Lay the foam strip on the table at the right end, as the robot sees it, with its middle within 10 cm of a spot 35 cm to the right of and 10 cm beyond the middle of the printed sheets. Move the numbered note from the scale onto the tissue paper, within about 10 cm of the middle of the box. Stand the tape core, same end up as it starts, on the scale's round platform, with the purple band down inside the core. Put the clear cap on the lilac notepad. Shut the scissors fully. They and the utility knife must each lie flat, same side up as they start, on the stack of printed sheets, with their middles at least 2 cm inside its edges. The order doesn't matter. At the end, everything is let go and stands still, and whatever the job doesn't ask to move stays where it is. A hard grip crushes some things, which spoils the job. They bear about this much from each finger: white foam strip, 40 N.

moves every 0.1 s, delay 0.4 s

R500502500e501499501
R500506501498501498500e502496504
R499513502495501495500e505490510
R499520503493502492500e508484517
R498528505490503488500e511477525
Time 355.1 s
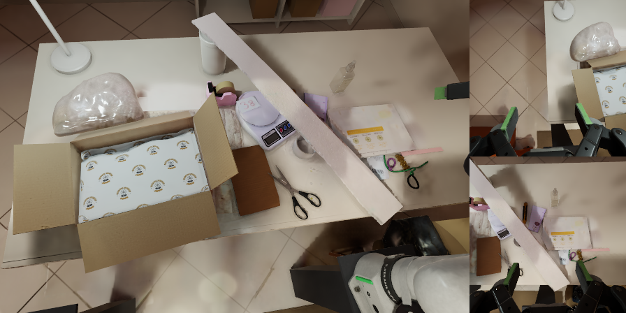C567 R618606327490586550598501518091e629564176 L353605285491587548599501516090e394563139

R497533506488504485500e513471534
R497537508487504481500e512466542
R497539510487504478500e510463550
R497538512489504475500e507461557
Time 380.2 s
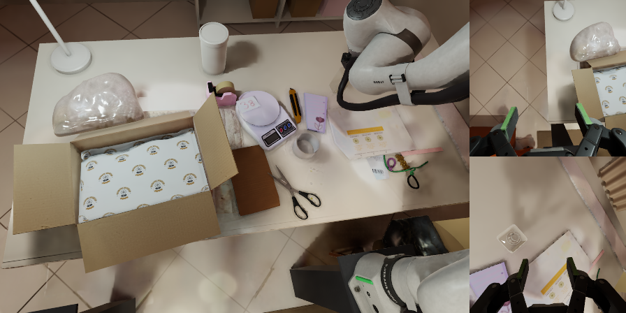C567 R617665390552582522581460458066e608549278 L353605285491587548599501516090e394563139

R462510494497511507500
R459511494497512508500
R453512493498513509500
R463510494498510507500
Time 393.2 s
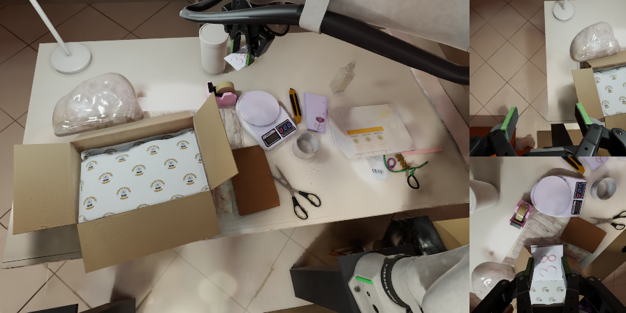C567 R511627362499600494570496429049e591553277 L353605285491587548599501516090e394563139

R466504477498493499490
R472504481498495499490
R471507481498495498490
R471510480498495498490
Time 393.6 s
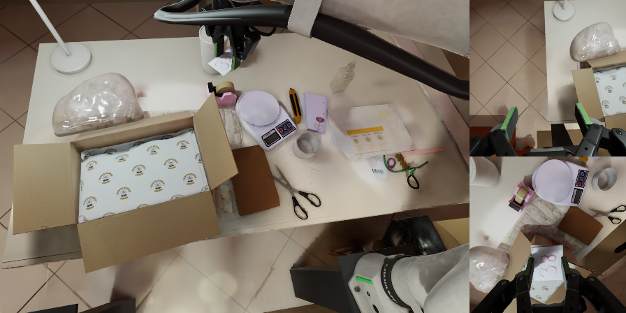C567 R501624353499600492576495436049e588554276 L353605285491587548599501516090e394563139

R467513478498494498490
R473512483499496498490
R473515484499495498490
R473518484500495498490
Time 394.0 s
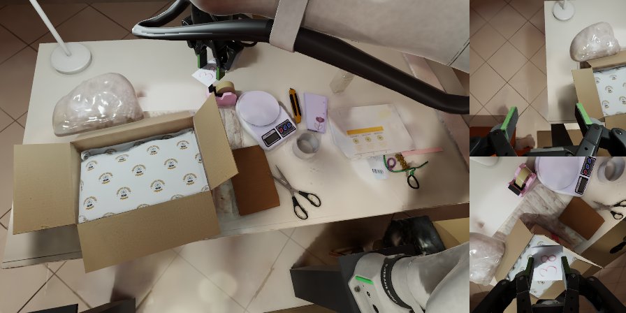C567 R492626345500599490581494441049e585556275 L353605285491587548599501516090e394563139

R470522482500494498490
R476519487500495498490
R475523489501494499490
R474526490501494499490
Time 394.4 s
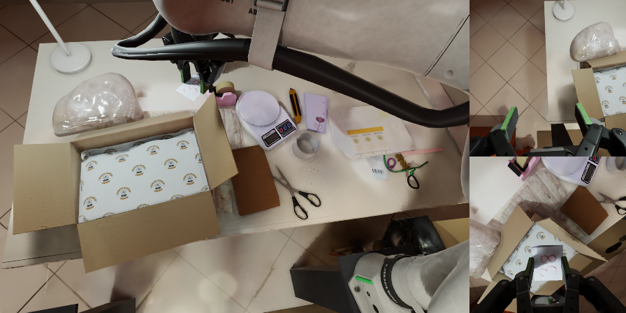C567 R485630339500599487584493446049e581558276 L353605285491587548599501516090e394563139

R470531488502493499490
R474526493503494500490
R473529493503494500490
R474531492502494500490
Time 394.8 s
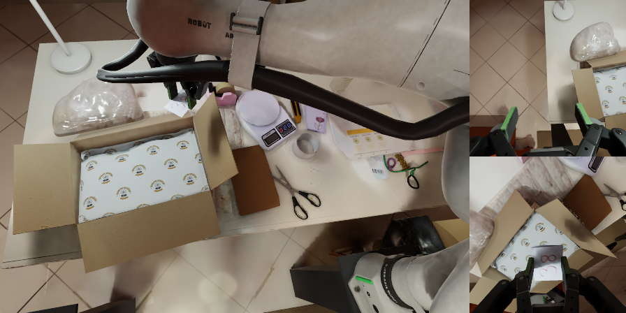C567 R479636331502599484587491452049e577561276 L353605285491587548599501516090e394563139

R472535491502493500490
R476529494502494500490
R475531494502494500490
R473533493502494500490
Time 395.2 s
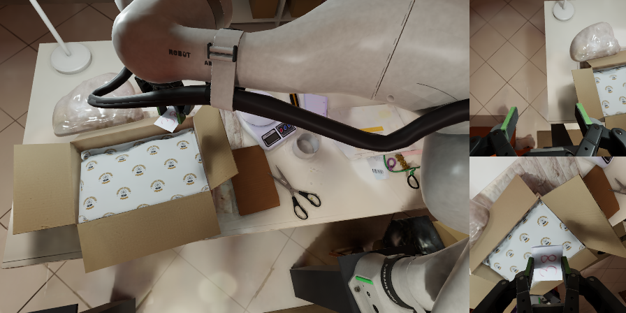C567 R471645325503598483590490459049e572565277 L353605285491587548599501516090e394563139

R471537491503493501490
R475531494503495501490
R475533494503494500490
R475534494502494500490
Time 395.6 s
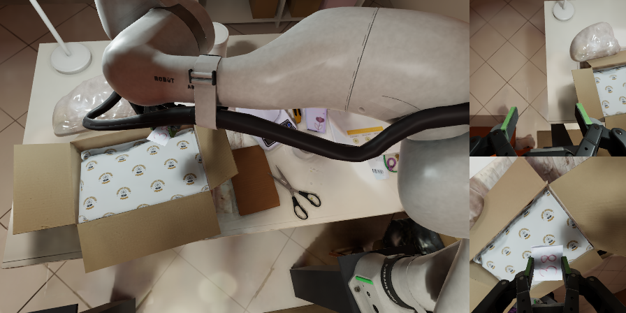C567 R466652321504598482593490464049e569569278 L353605285491587548599501516090e394563139

R474536493502494500490
R476533495502495501490
R481532499503496501490
R486529503504498501490
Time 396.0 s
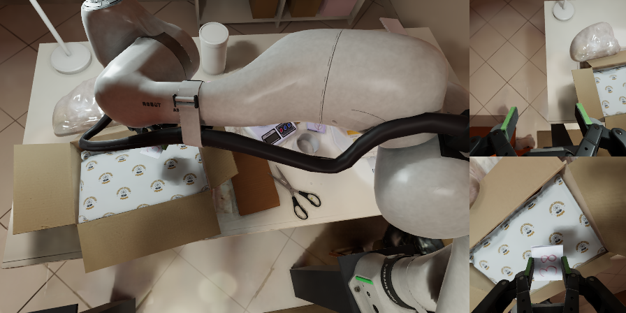C567 R460663315505598481595490471049e564576278 L353605285491587548599501516090e394563139

R489525506504499500490
R491522506504500500490
R492519506504500500490
R492516506504500500490
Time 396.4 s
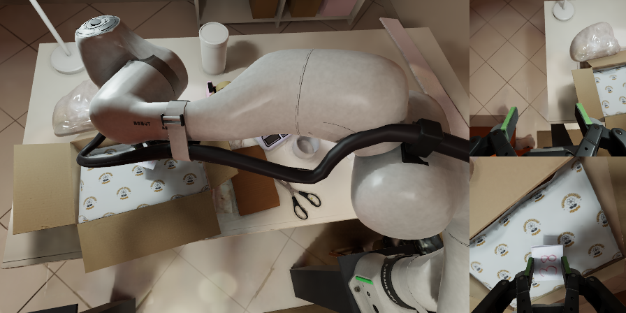C567 R456671313505598480596490474049e560581279 L353605285491587548599501516090e394563139

R493514506504500500490
R493514506504500500490
R494514506504499500490
R494515506504499500490
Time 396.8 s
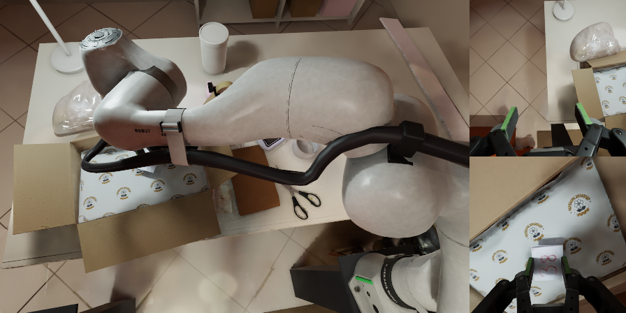C567 R456675313505598480596490474049e559583279 L353605285491587548599501516090e394563139

R494513506504499500490
R494510506504500500490
R495507506504500500490
R495506506504500500490
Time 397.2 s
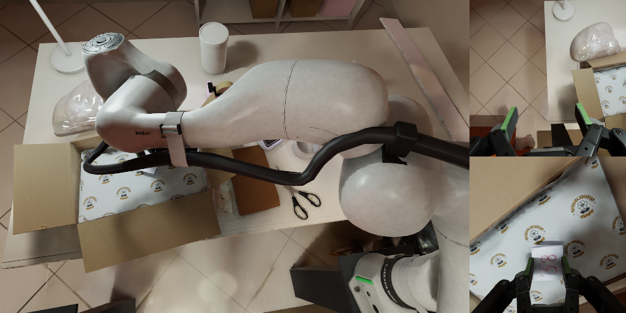C567 R455678313505598480596490474049e559584279 L353605285491587548599501516090e394563139

R495505506504500500490
R495505506504500500490
R495505504504500500490
R496504503503500499490
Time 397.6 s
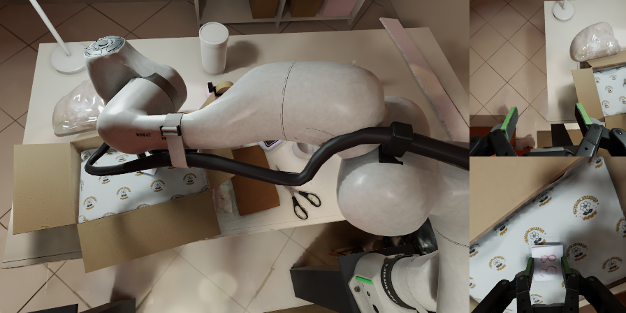C567 R455679313505598480596490474049e559585280 L353605285491587548599501516090e394563139

R498503502
R499501502
hold
R502499501
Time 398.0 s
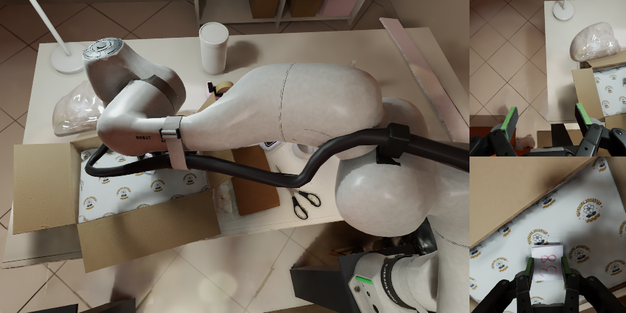C567 R454680314505598483597491475049e558586279 L353605285491587548599501516090e394563139

R503499500
R503499499
R503499498
R503499498
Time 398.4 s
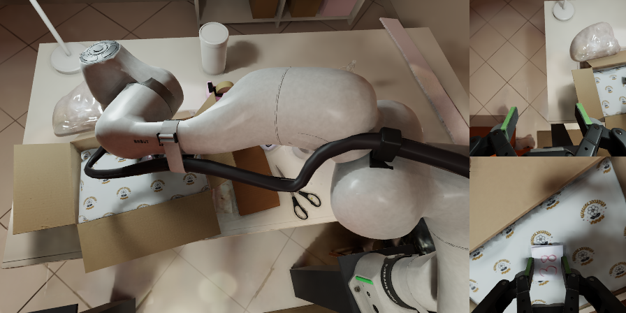C567 R453681315505599484596491475049e557586279 L353605285491587548599501516090e394563139

R503499498
R503499498
R502499498
R501499499
R501499499
hold
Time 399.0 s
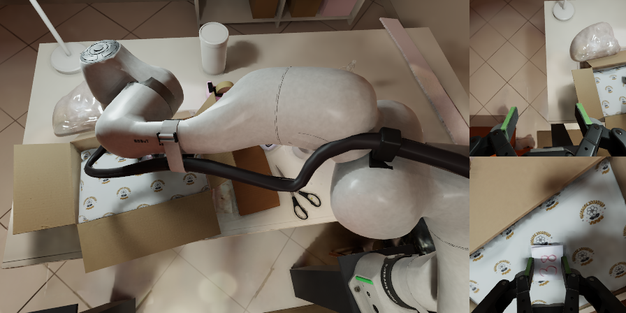C567 R454681315505599484596491474049e557586279 L353605285491587548599501516090e394563139

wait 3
R500499499500500501514
R500499499500500501514
R500499499500500501514
R500499499500500501507
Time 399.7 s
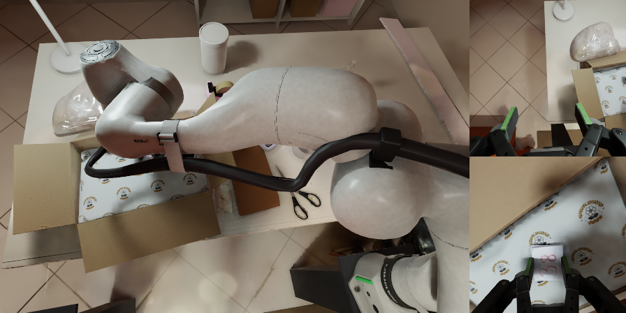C567 R454681314505598483596490474049e557586279 L353605285491587548599501516090e394563139

hold
hold
hold
hold
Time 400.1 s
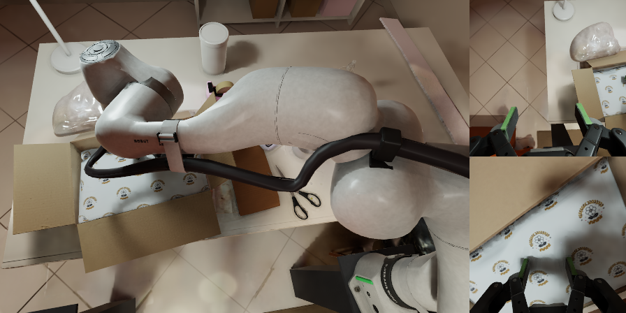C567 R454681314505598483596490474063e557586279 L353605285491587548599501516090e394563139

hold
hold
hold
R501484500
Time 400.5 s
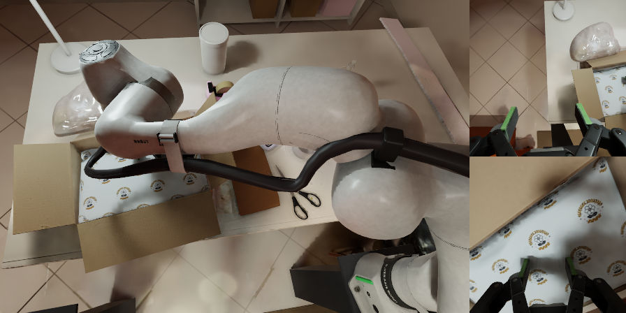C567 R454680314506598483596490475062e558586279 L353605285491587548599501516090e394563139

R502467499
R511446498500497500500
R523432496500494499500
R537427495500490499468
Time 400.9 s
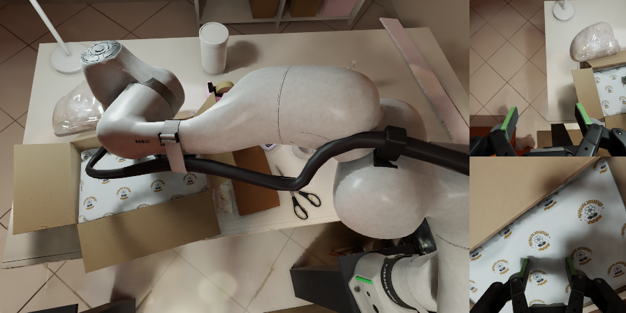C567 R454679314504599484596492474062e559583279 L353605285491587548599501516090e394563139

R547427494500486499468
R555432493500484499471
R560435492500484499481
R567443490499483499492
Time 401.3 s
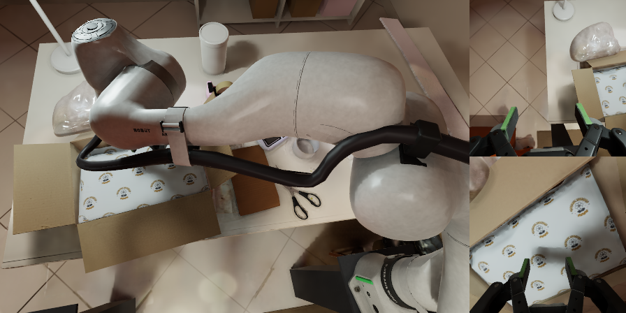C567 R456663315503599486597494477059e563576277 L353605285491587548599501516090e394563139

R572448489499483500500
R570462489499484500500
R565472489499486500500
R559480490499487500500
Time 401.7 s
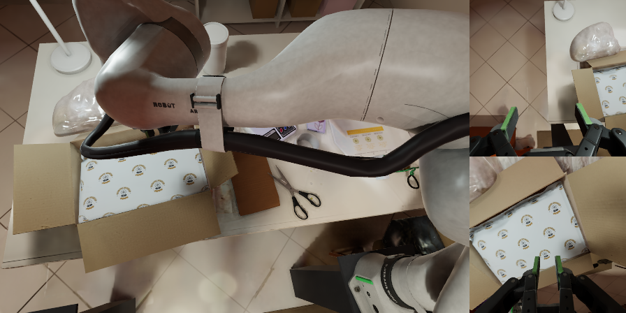C567 R470643315503599489599495490029e575560272 L353605285491587548599501516090e394563139

R543487491499490501500
R540491492499490502500
R539494494500490503500
R543494495500489504500
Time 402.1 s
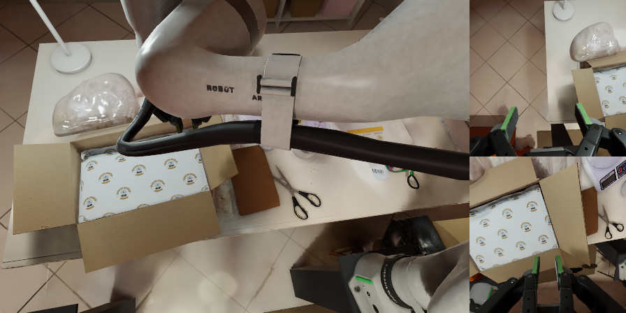C567 R491632313506599490600494504030e589547263 L353605285491587548599501516090e394563139

R535493496500491504500
R536496496500491504500
R537499497500490504500
R541502497500489504500
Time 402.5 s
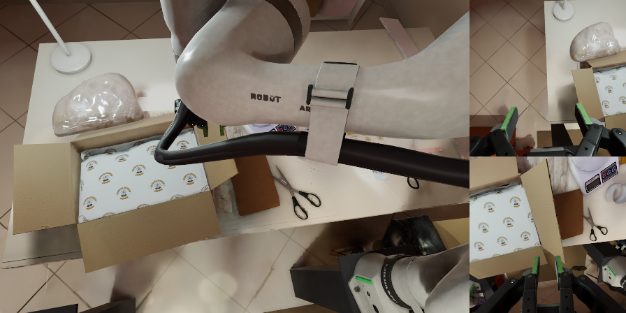C567 R502631312507599491599494511030e597542255 L353605285491587548599501516090e394563139

R533501498500491504500
R531505498500491505500
R530510497501490505500
R533515497501488505500
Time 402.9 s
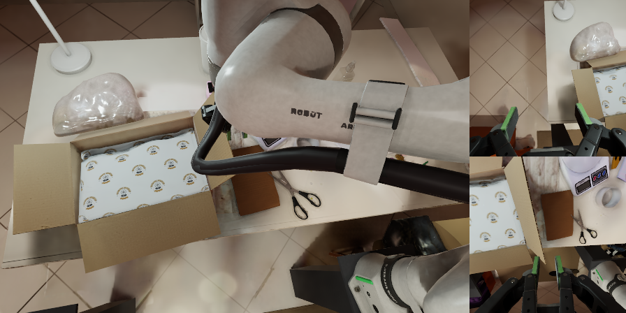C567 R514633311508599492598494519030e603539247 L353605285491587548599501516090e394563139

R526512498500490505500
R524515498500490505500
R521519499500489505500
R522524500501487505500
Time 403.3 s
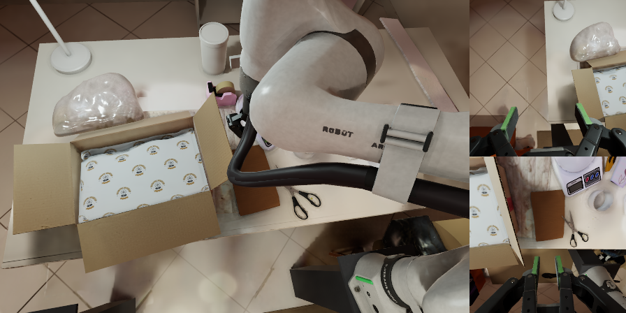C567 R527638310507600494596495527030e609538239 L353605285491587548599501516090e394563139

R516519500501489505500
R514521500500489505500
R513523501500489505500
R514528501501488505500
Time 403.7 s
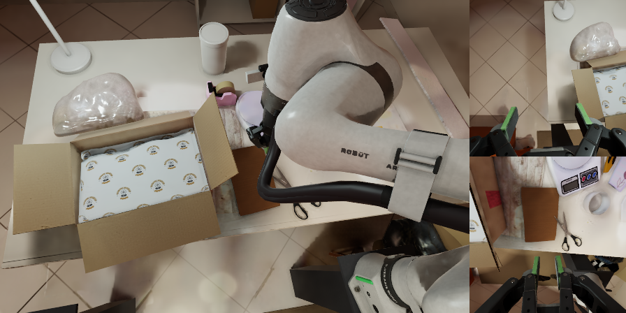C567 R535646310507600495594495534030e612537235 L353605285491587548599501516090e394563139

R509522502500490505500
R508524502500490504500
R506527503501490504500
R507532504501489505500
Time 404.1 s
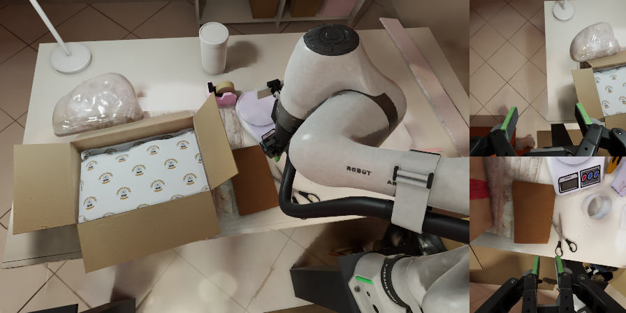C567 R544657309506600497590496543030e613537233 L353605285491587548599501516090e394563139

R503527505500491504500
R504529506500490503500
R503532507500490503500
R503534508500489503500
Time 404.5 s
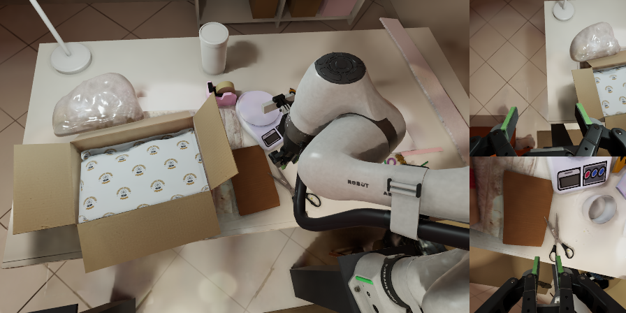C567 R548665308504600498587497548030e613537234 L353605285491587548599501516090e394563139

R503532509500490503500
R501527510500491502500
R500522512500492502500
R498518512500492502500
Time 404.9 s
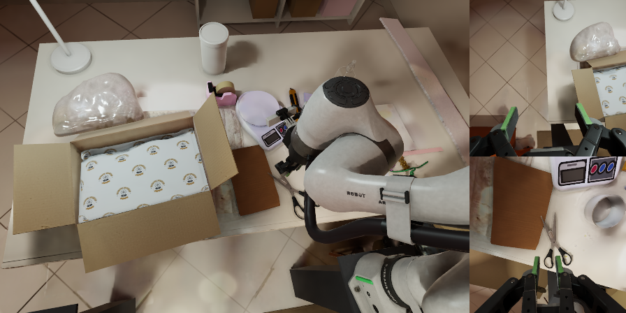C567 R553675306502600499584498554030e612537237 L353605285491587548599501516090e394563139

R496514513501493501500
R495512513501494501500
R494510512501494501500
R494509512500495501500
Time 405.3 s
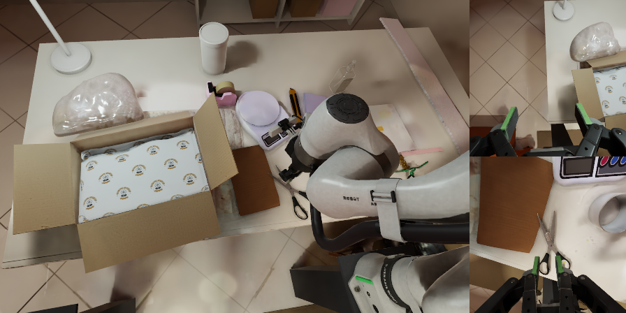C567 R556683306501600499581500558030e610537242 L353605285491587548599501516090e394563139

R495509513500495501500
R495509513500495501500
R494507513500495501500
R493504513500495501500
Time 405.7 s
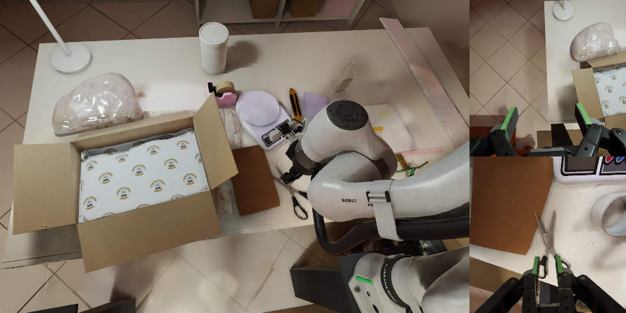C567 R558687306501600500580499560030e609538244 L353605285491587548599501516090e394563139

R491502513500495501500
R491500514501496501500
R491500514501496501500
R491500513501496501500
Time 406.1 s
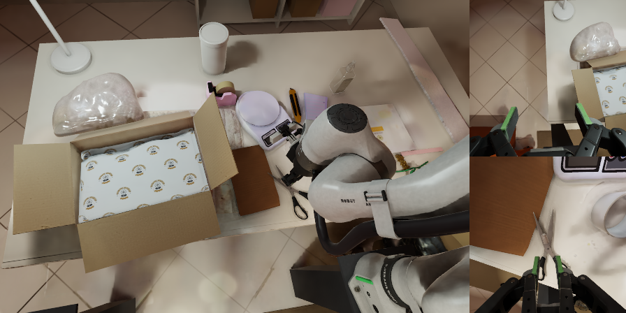C567 R559689305501600499579500561030e608538246 L353605285491587548599501516090e394563139

R491500512500497501500
R492501509
R494501506
R497501502
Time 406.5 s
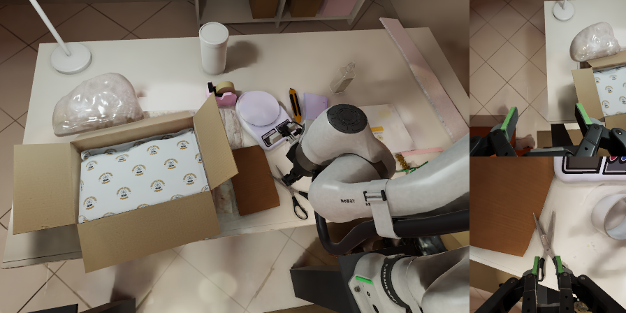C567 R558689307501600500577499563030e608538247 L353605285491587548599501516090e394563139

hold
R500499498
R501498498
R501498498
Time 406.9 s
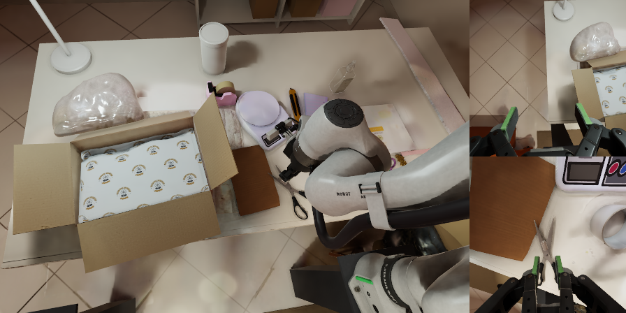C567 R556689309500600500577500564030e607539249 L353605285491587548599501516090e394563139

R501498498
R501498498
R501498498
R501498498
R501498498
R501498498
R501498498
R501498498
R502499498
R502499498
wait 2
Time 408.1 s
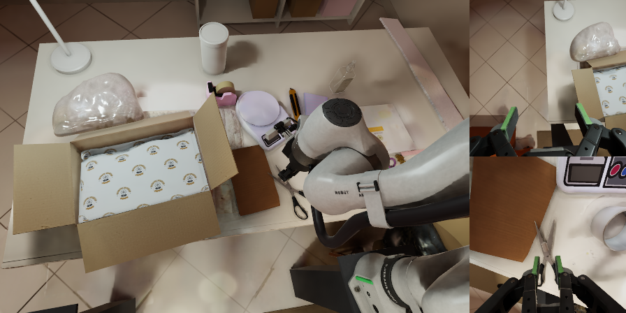C567 R556689309500600500576500564030e607539250 L353605285491587548599501516090e394563139

hold
hold
hold
R498505499500497500500
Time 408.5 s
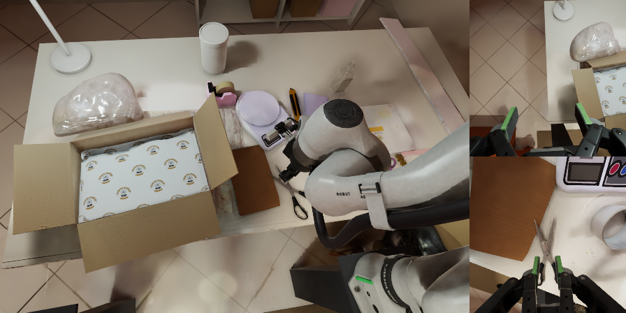C567 R557689309500600500576500564030e607539249 L353605285491587548599501516090e394563139

R497510499500493500500
R496519499500487500500
R495526500500484500500
R494526501500487501500
R494527503500492502500
R494526504500495502500
R494524506500497502500
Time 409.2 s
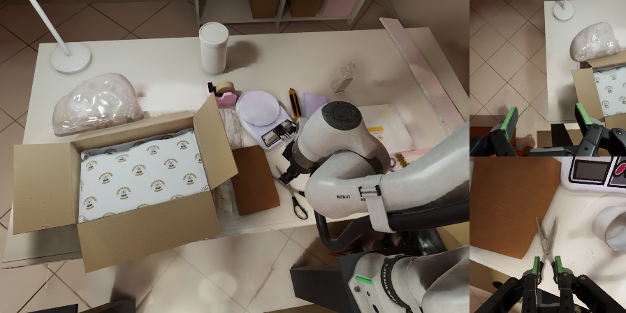C567 R557691308502600500571499571030e606539250 L353605285491587548599501516090e394563139

R494522506
R493520507
R492519507
R492518507
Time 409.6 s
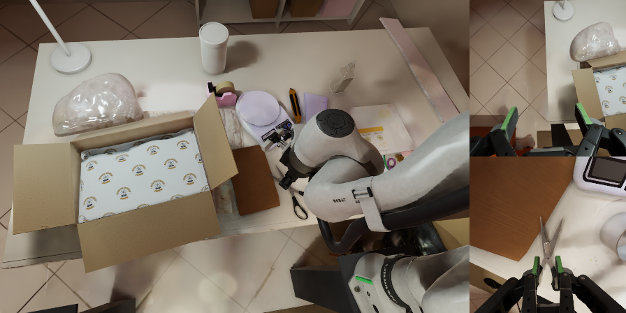C567 R557697306502600499566499575030e604541256 L353605285491587548599501516090e394563139

R492518506
R491516506
R491513505
R491511505
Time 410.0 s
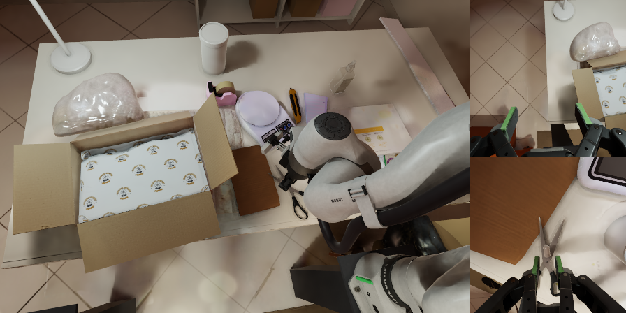C567 R557700307502600499565500576030e602542259 L353605285491587548599501516090e394563139

R491509505
R491508506
R492508506
R493507504
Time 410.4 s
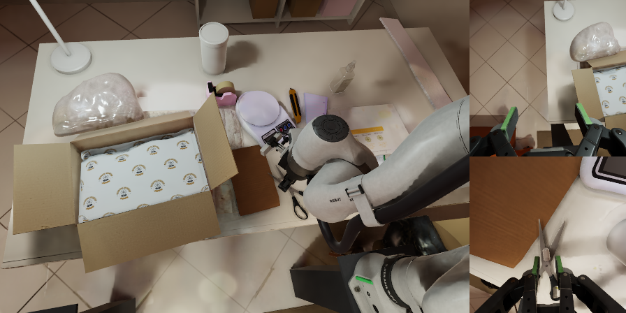C567 R557702307502600499565500576030e601543261 L353605285491587548599501516090e394563139

R496506502
R498503501
hold
hold
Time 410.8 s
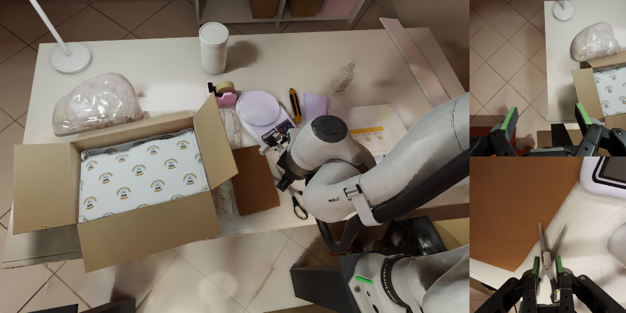C567 R556703308500600500565500576030e600544263 L353605285491587548599501516090e394563139

R500498500
R501498500
R501498500
R501498500
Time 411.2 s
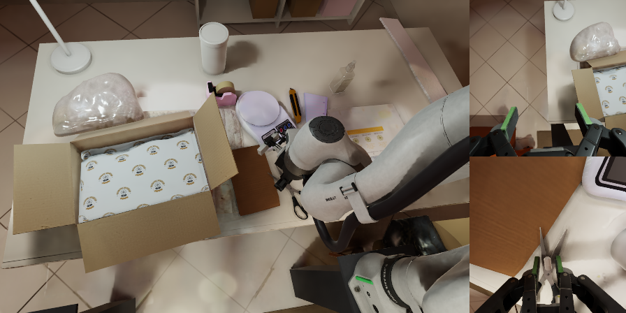C567 R555704308500600499565500576030e599544265 L353605285491587548599501516090e394563139

R501498500
R501498500
R501498500
R501498500
R501498500
R501498500
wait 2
R501500499
R502500498
R502500498
R502500498500500500470
R501500499500500500470
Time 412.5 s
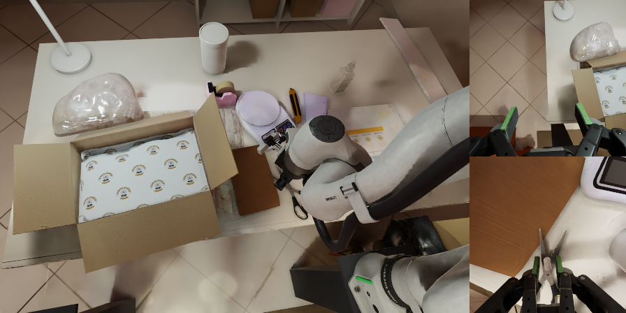C567 R555704309500600500565500576030e599544264 L353605285491587548599501516090e394563139

R501500499500500500473
R500500500500500500484
R500500500500500500490
R500500500500500500490
R500500500500500500490
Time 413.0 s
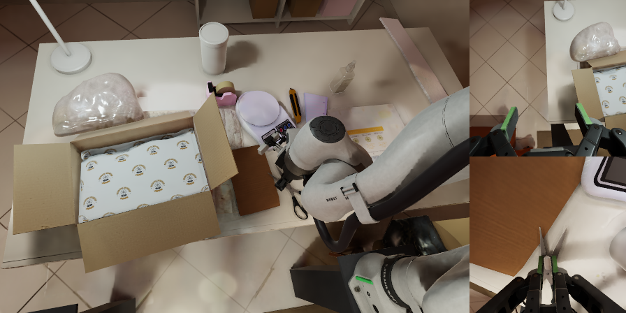C567 R555704308500600500565500576010e600544264 L353605285491587548599501516090e394563139

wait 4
R498491502
R497482503
R495467505
R494455505
R494452506
R494454506
R496469503
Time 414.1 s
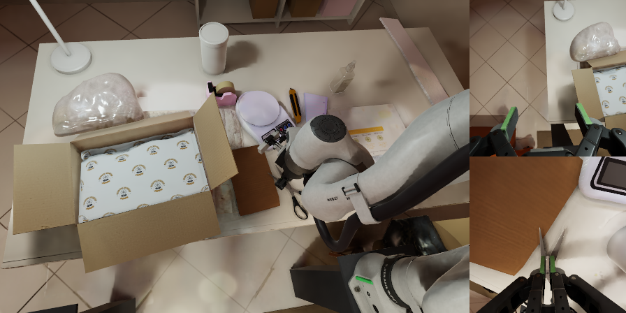C567 R555701309500600501566500575010e601543261 L353605285491587548599501516090e394563139

R498483500
R498494498497499500490
R498500497497499500490
R498502497497499500490
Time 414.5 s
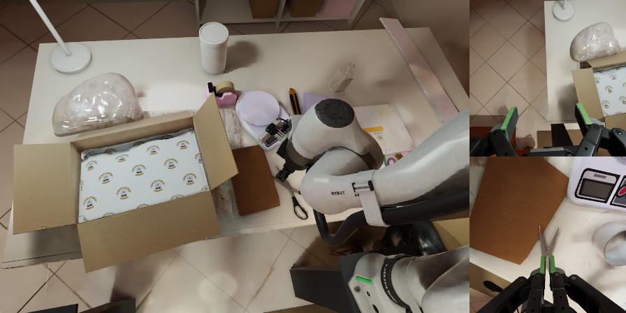C567 R553688312500600502566498575010e606539251 L353605285491587548599501516090e394563139

R498501497497499501490
R498501498497499501490
R498501500
R498500501
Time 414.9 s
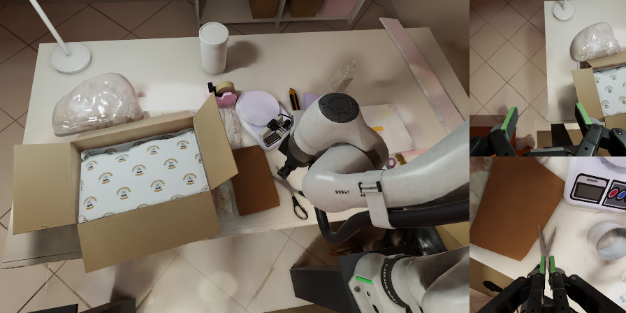C567 R553686311500600502566498575010e607539248 L353605285491587548599501516090e394563139

R497500501
R498501501
R498501501
R499502500
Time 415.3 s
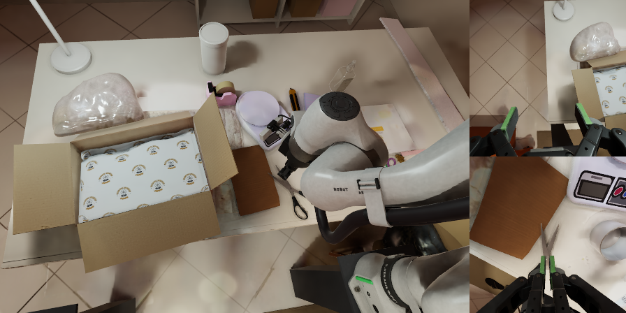C567 R553686311500600500566500575010e607539248 L353605285491587548599501516090e394563139

R499502500
hold
hold
hold
hold
